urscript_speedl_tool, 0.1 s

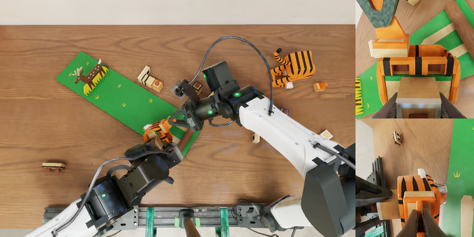R -14 608 202, -85 52 -14, 25 62 74, 5. L -66 632 136, 20 65 73, 47 59 -65, 31. Camera 784, 0 95 33, 100 0 0

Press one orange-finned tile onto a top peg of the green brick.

speedl(in_tool([0.000, 0.003, 0.002, 0.00, 0.00, 0.00]), a=5) # right
rq_move(255) # right
speedl(in_tool([0.003, 0.002, -0.004, 0.00, 0.00, 0.00]), a=5) # left
rq_move(255) # left
